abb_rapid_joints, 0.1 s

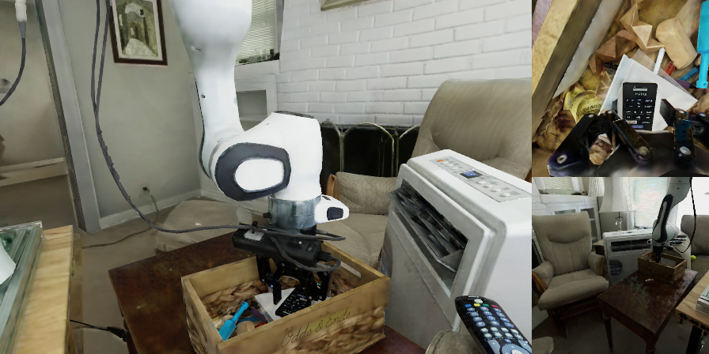R joints -19 45 3 -128 -8 172 -41, 468 -116 50, -3 4 -100, -54 84 5, 62. Camera 195 -559 425, 45 86 -24, 88 -48 -6
MoveAbsJ [-19.1,44.7,2.8,-128.5,-7.5,172.3,-40.9], vmax, fine, tool0;
g_MoveTo 62.2;

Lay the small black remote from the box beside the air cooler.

MoveAbsJ [-18.8,45.0,2.6,-128.4,-8.0,172.5,-40.0], vmax, fine, tool0;
g_MoveTo 62.4;
